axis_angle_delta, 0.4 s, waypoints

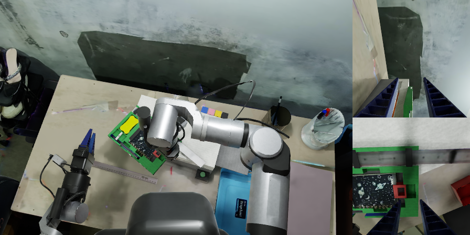R 345 3 188, 1 0 -100, -66 -75 -1, 35. L 436 266 148, 99 -16 -1, 1 0 100, 46. Camera 76 -23 1221, 36 -2 -93, -2 -100 2

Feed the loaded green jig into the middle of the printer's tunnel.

right position: 3.0 0.1 0.3; rotation: -0.01 0.03 -1.00 27.3; gripper: 3.5
left position: 0.0 0.0 0.0; gripper: 4.5
